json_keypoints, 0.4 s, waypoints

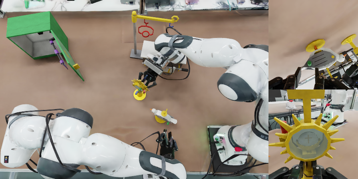R 284 10 113, -71 60 -37, 64 77 0, 17. L 22 -141 97, 83 -17 -53, 42 81 40, 30. Camera -38 26 1051, 32 2 -95, 0 -100 -2
{"right": {"points": [369.3, -61.4, 157.1, 272.0, -4.0, 112.7, 295.7, 24.2, 112.6]}, "left": {"points": [-77.9, -121.5, 160.2, 32.6, -121.1, 107.3, 11.9, -161.6, 87.2]}}

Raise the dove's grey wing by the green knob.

{"right": {"points": [369.3, -61.2, 157.1, 277.3, 2.5, 112.7, 290.2, 17.9, 112.7]}, "left": {"points": [-42.9, -129.7, 135.7, 68.1, -127.3, 83.7, 48.1, -167.6, 62.8]}}
